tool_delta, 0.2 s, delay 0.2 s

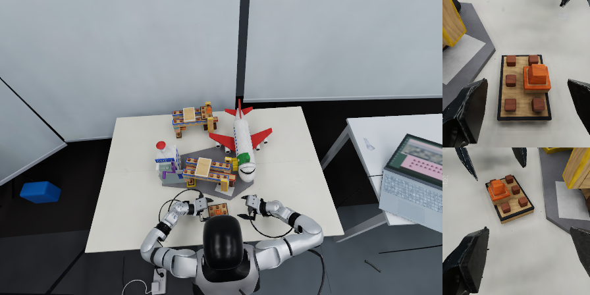R 69 1078 332, -84 50 21, 24 0 97, 78. L -67 1096 326, 86 50 14, 16 0 -99, 78. Camera 1153, -2 85 52, 100 2 0

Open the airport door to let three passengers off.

R500500500500500500501 L501498499501500500502
